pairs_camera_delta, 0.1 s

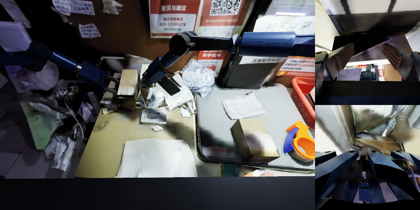R -88 -99 751, -61 38 70, 0 88 -47, 0. L -206 -90 756, 71 36 60, -1 -85 52, 61. Base. Head 0 53. Camera 648, 0 -60 -80

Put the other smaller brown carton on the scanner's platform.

R: position x=+0 y=-4 z=+3 rotation rx=+0.0 ry=+0.0 rz=+0.1 | L: position x=+1 y=-3 z=+2 grip=-1 | base forward=+0 left=+0 turn_left=+0.0 | head pan=+0.1 tilt=+0.0
